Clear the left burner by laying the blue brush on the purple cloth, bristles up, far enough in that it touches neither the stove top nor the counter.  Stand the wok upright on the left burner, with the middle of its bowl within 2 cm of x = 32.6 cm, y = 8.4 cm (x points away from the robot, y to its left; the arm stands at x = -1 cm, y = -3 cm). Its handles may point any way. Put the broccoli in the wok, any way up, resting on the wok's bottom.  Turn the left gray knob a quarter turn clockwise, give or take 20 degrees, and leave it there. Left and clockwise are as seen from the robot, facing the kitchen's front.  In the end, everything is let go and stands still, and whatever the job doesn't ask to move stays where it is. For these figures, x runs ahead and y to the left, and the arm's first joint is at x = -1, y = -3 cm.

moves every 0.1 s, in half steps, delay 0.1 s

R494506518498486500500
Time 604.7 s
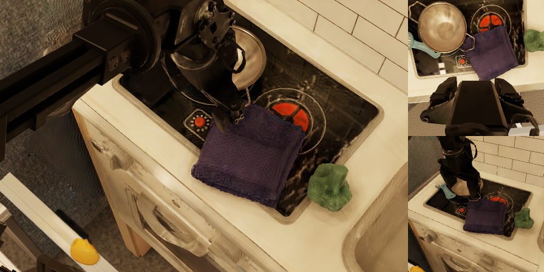C562 R498624326511599511434499575056

R485520532494468501500
R480524541492460502500
R477530542490460502500
R477528544492462502500
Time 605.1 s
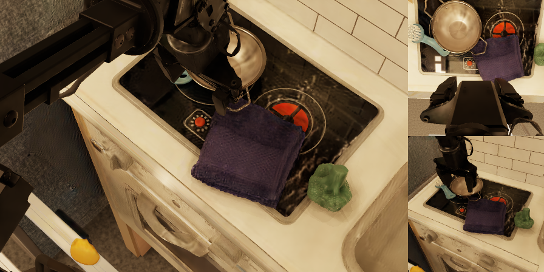C562 R496626334508599510417501555056

R477528544492462502500
R479530544492460502500
R477528546492460502500
R477530544490462502500
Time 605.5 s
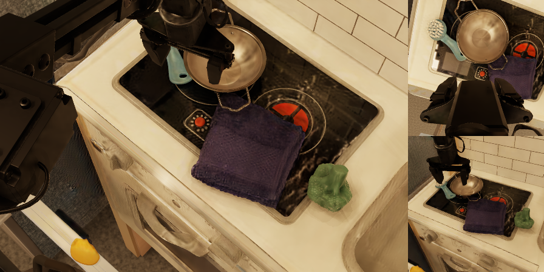C562 R493629344505599510405502531056

R477530542490462502500
R476530540490460502500
R476530538490460502500
R476530538490462500500
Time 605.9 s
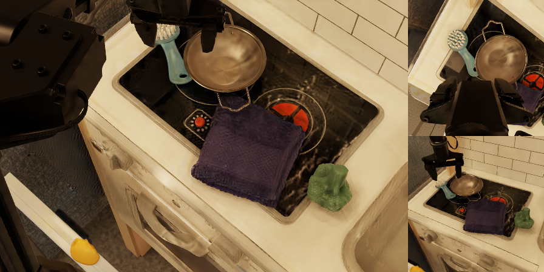C562 R490632353503600509400502508056

R476532538490464500500
R482526520490476502500
R485524516490478502500
R488524519492476502500
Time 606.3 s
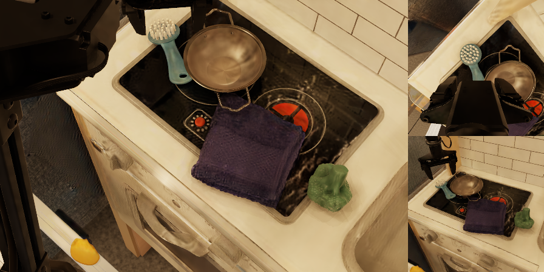C562 R487635359502600506401502489056

R486524520492476502500
R487522505492486500500
R490520502494488499500
R491520504494486499500
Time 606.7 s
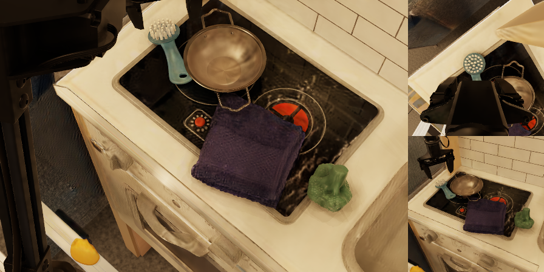C562 R485636363501600504402502478056

R493522506494486501500
R493522504494486499500
R490522502494488499500
R491522504492488500500
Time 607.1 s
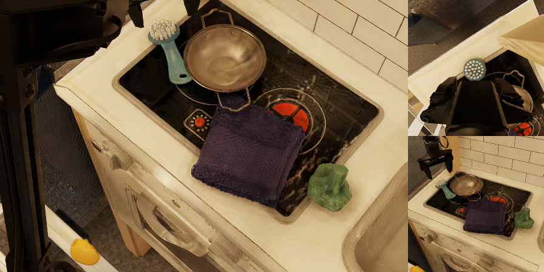C562 R485639366500600503405501470056

R492520500492490500500
R495516495494494501500
R494514493496494501500
R497512495
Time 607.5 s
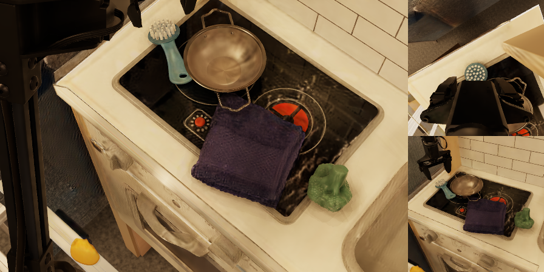C562 R484639366500600502406501467056

R496512493
R496512493
R497508497
R498506498
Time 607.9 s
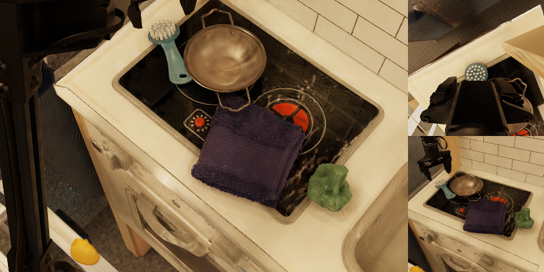C562 R484640366500600502406501466056

hold
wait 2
R503522495
R505544493
R505554495
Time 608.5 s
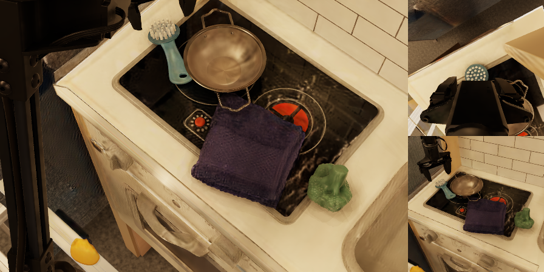C562 R484645366500600502406501465056

R505556493
R503532495498502500468
R503512497500502500468
R504502501502502500480
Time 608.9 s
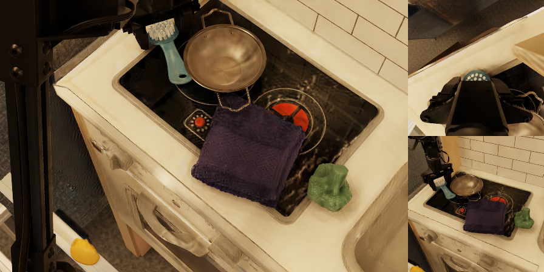C562 R484650366500600501406500465040

R502500502500502500484
R502500502502502500484
R502500502502502500484
R495492485
R488484472
R488484472
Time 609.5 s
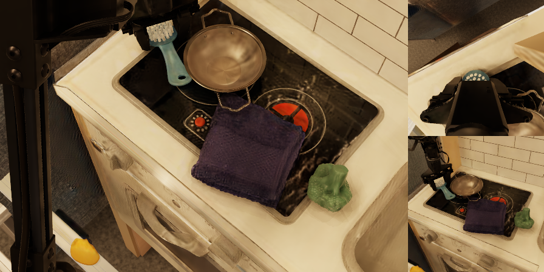C562 R483650363500600501406500465040

R492462481
R493440485
R494450493
R496474499
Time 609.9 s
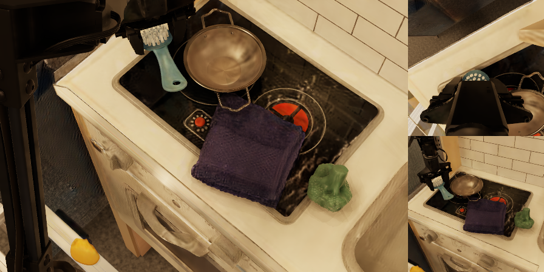C562 R483643361500600503406501466040

R497492497
R497494497
R497494495
R497494497
R498496498
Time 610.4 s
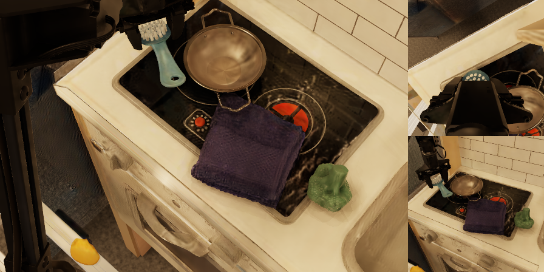C562 R482643360500600501406500466040

hold
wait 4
R507494486500484500490
R514492472500468500490
R521490467500464500490
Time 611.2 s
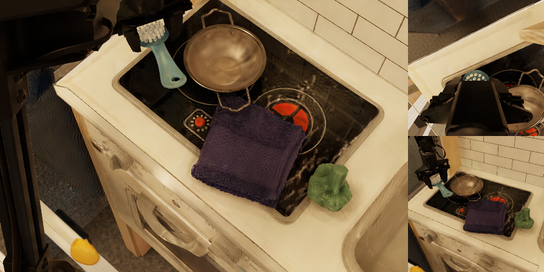C562 R482642357500600500411500454040

R526490468502464500490
R526492470502466500490
R528494467502466500490
R526494470504466499490
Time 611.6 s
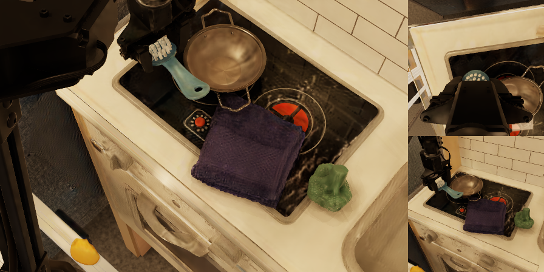C562 R486640349499600498430498429040

R526496472504468499490
R526498470504466499490
R526498470504466499490
R526496470504468499490
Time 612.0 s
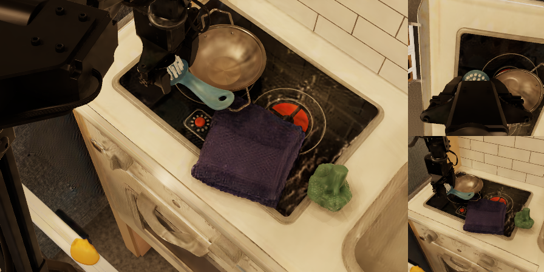C562 R489640342499600498452498412040

R526498472504466499490
R526500470504466499490
R525502472504466499490
R525502472504468499490
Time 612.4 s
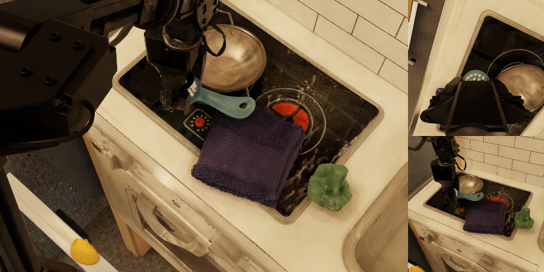C562 R493640337499600498475498403040

R525502474504466499490
R526500470504468499490
R527502465503470497490
R529504465503468497490
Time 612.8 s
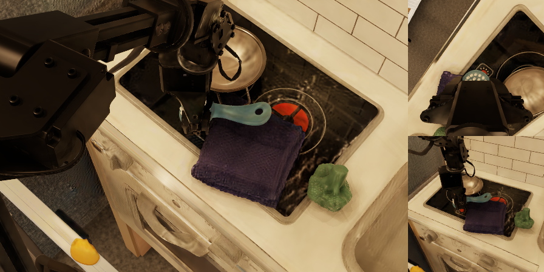C562 R497640330499600499501499400040

R528504467504468499490
R520504479504484499490
R519508484503482497490
R517512484503472497490
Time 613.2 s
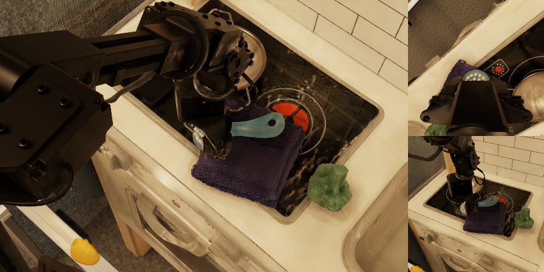C562 R500641325499600499522499402040

R513510487502482500490
R510512492
R509516496
R509518494
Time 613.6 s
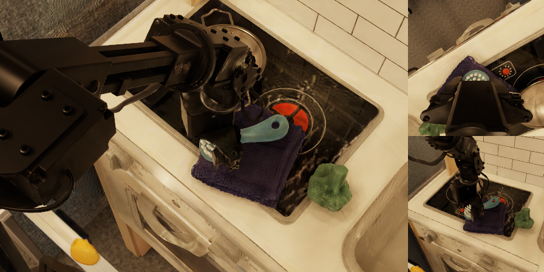C562 R502643323500600500530500405040

R509518496502498498490
R507520494
R505522495
R505518495
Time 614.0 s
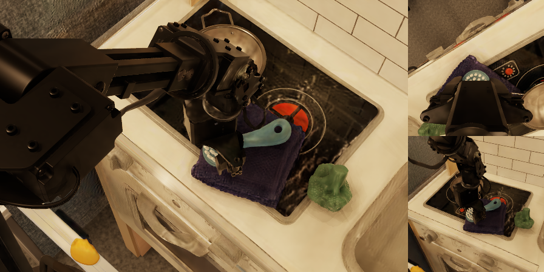C562 R502645322501600501530501405040

R503512497500500500514
R504508499500500500513
R504506499500500500510
R504508499
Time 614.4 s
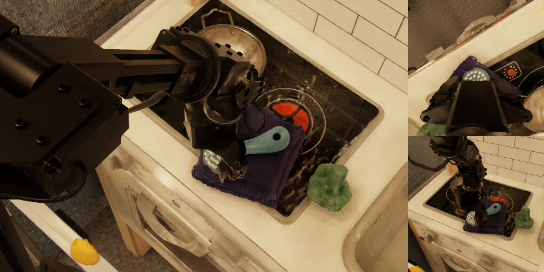C562 R503646322501600501531501405052

R504508499
R502506500
hold
hold
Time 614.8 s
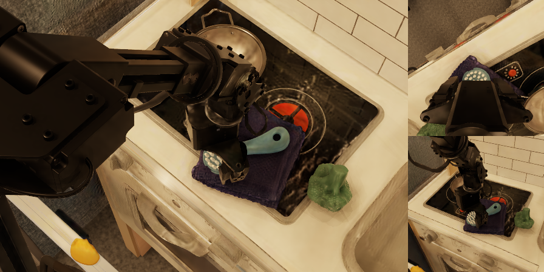C562 R503647322501600501530501405052

hold
hold
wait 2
R506466499
R514432497
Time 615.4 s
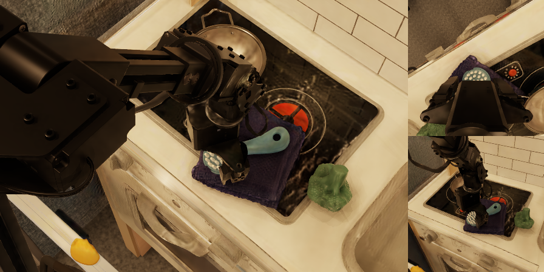C562 R503647321500600500531500405052

R539438491500506500487
R566456492503510497487
R571472480502514500493
R544484484500510500500
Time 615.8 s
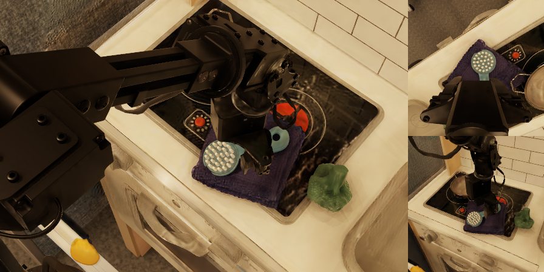C562 R512637319501600502527501404040

R544488484498510500500
R552488484498508502500
R558486483498510502500
R545490482498510502500
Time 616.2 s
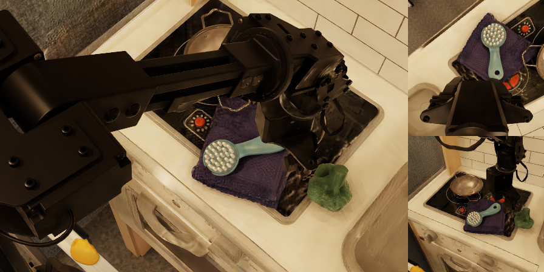C562 R523634317502600502520502402040

R536498486498508502500
R528504490497506503500
R523506491
R517504492498502502500
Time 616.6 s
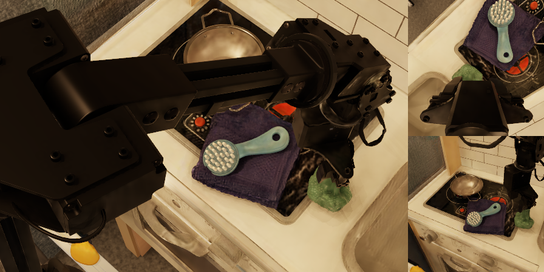C562 R528635315501600502517502401040

R515502493
R515502493498504502500
R513502493
R511502493
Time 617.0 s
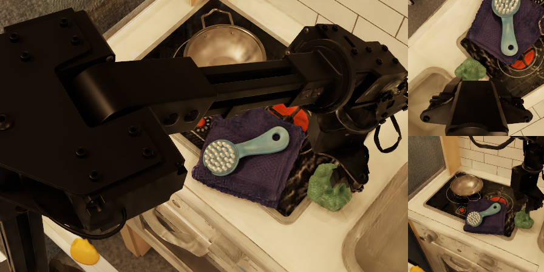C562 R532635314501600502515502401040

R509500496498502502500
R503500497
hold
hold
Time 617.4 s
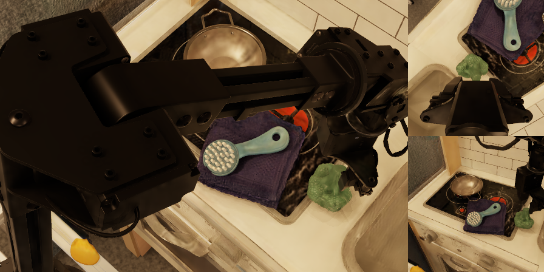C562 R533636314502600502515502401040

hold
hold
hold
hold
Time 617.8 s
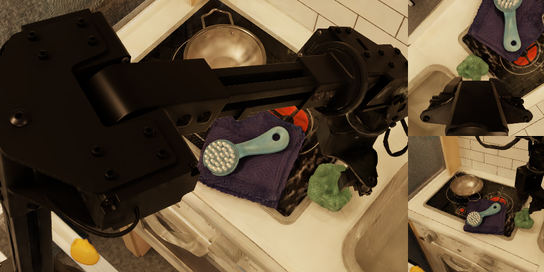C562 R533635314501600501515501401040

R498514500
R495530497
R496538499
R500536500
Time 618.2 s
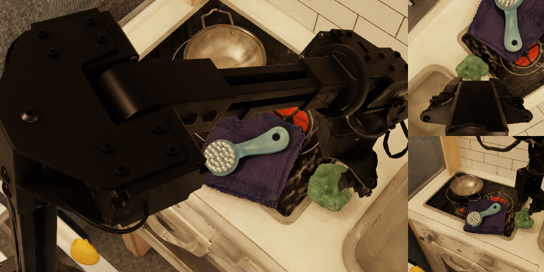C562 R533638314501600502515501401040

R498524498500500500467
R498510500500500500467
R500504500502500498481
R500502502502500498491
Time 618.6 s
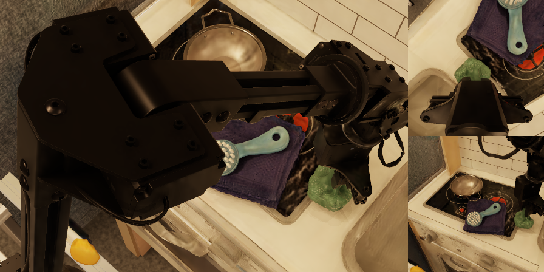C562 R533641314500600501515501401017

R500502502502500498491
R500502502502500498491
R501484504
R500468508
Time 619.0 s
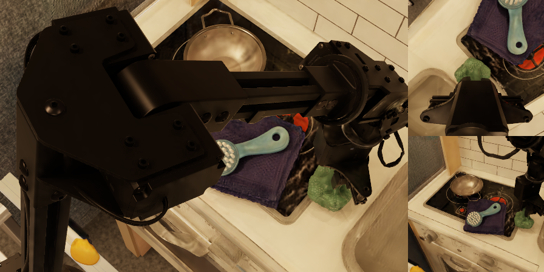C562 R533641314500600501515501401017

R499452513
R495442513
R497456513
R498476511
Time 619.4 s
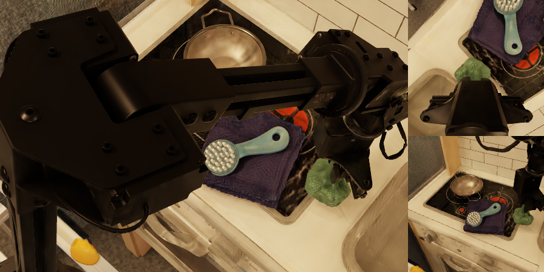C562 R532635315499600501514501401017

R497490505
R498490502
R498490502
R498492502
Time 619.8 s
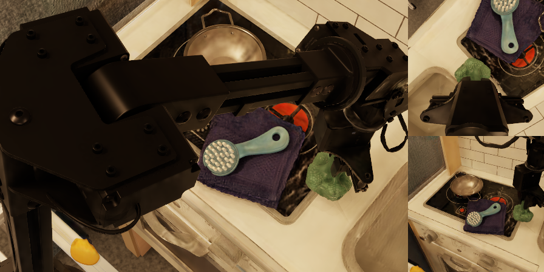C562 R532635315499600501514501401017

R500494502
hold
hold
hold
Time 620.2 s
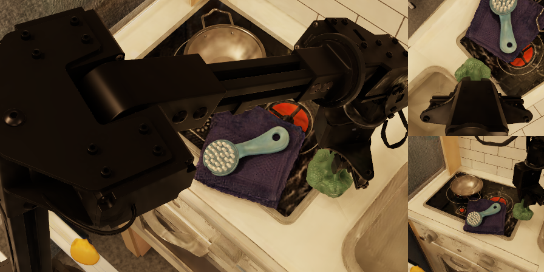C562 R531634315499600501515501401017

hold
R482494522500492500490
R463488547500482500490
R467490546500482500490
R466492549500480500490
R463494553500478500490
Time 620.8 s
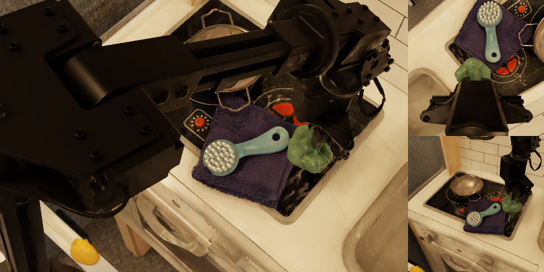C562 R525632324499600500527501404017

R456494561500476500490
R453498564500476500490
R451502564500476500490
R452502562500476500490
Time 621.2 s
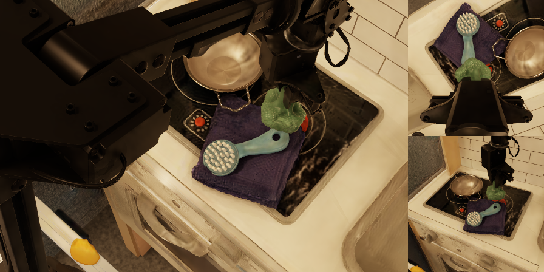C562 R518629335501600502539502408017

R452506562498476502490
R452508562497474503490
R454510561497476503490
R467510538498484502490
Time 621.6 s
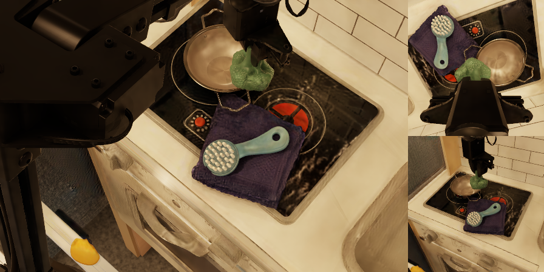C562 R509629347500600502554502416017

R474522530498488502490
R476530530498488500490
R478534530498488500490
R479526523498490502490
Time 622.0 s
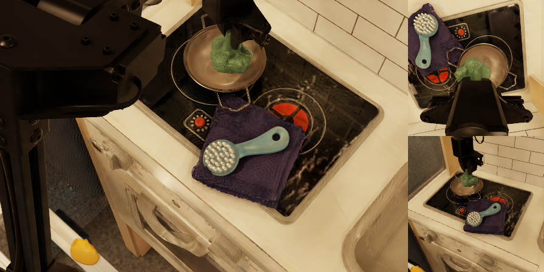C562 R504632352499600500560500420016

R493526514
R500530508
R501530504
R498528500
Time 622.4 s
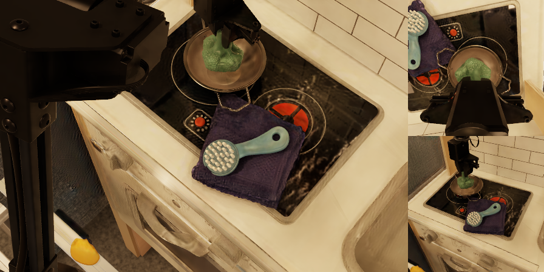C562 R504635354500600501561501421016

R500526502
R499526504
R498526502
R500522502
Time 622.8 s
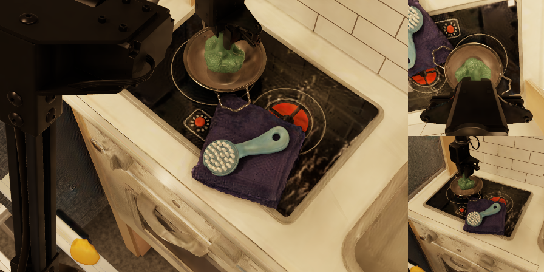C562 R504637355500600502561501421016

R498518500500500500524
R500514500500500500524
R498512498500498502517
R498512500
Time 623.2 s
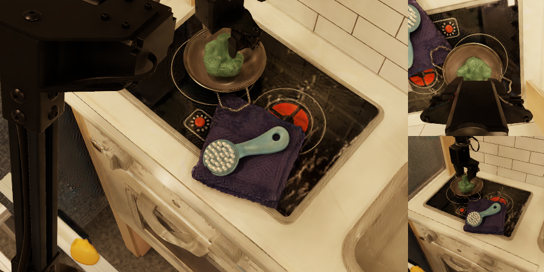C562 R504638355500600502561501421038

R500512500
R500510500
R500508500
R500506500
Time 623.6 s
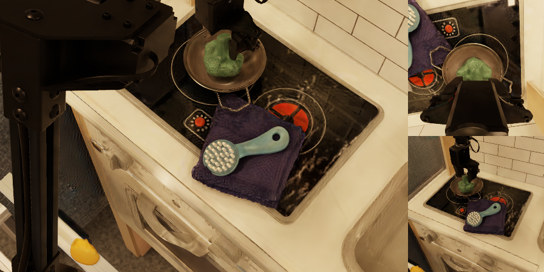C562 R504639355500600502562501421038

hold
hold
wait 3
R492474493497500497500
R485448489494498493500
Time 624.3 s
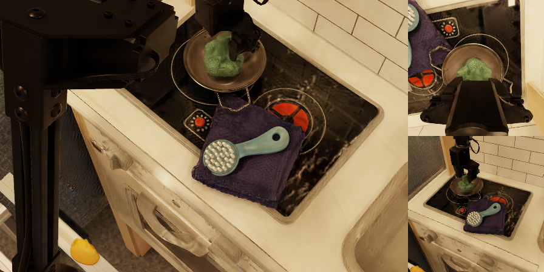C562 R504638354501600500562500421038

R462458478488494484513
R444470467487492476513
R440486470485490481508
R440486470485488481500
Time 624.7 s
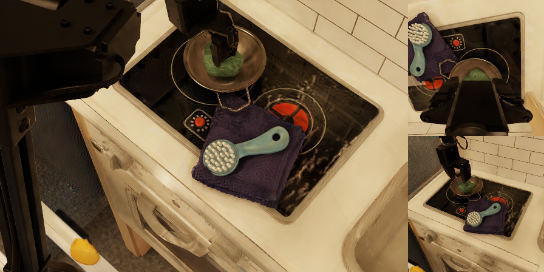C562 R496635350512599492564486424051

R438486462485490477500
R444488467485490481500
R442488468485488479500
R440488462482490475500
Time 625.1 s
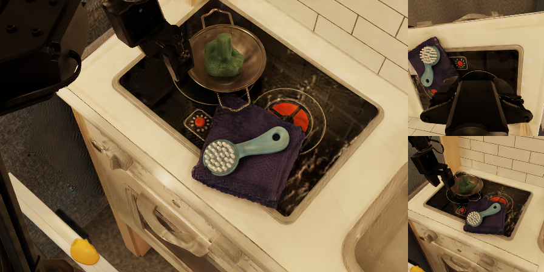C562 R484634342529594481563466430051

R444488467485490479500
R442488470487488478500
R441490464484488475500
R448492470485488479500
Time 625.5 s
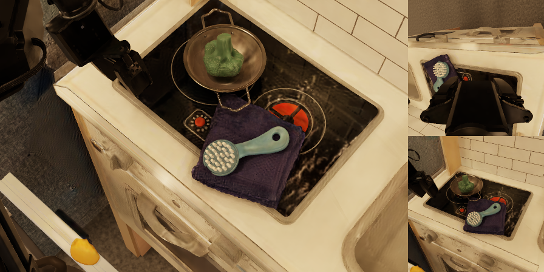C562 R474634336543587474561451437051

R449498472482488475500
R446506467479490470500
R448522469474486467500
R457530475474484465500
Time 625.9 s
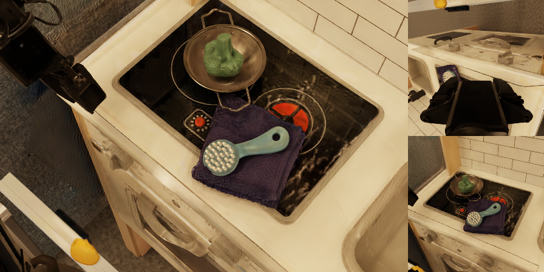C562 R464635330559574467555434448051

R472538484474486465500
R479544490476486464500
R489552498476486464500
R496558501474486465500
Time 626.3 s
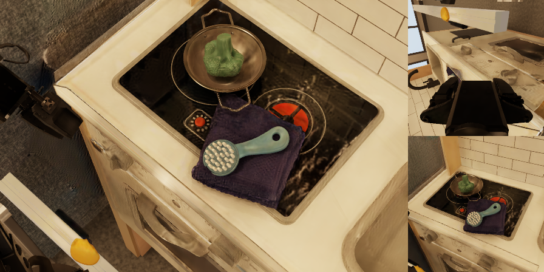C562 R461645327579548462539413469051

R500562502475488462500
R500562502476490464500
R498538500485494477500
R500530502487494480500
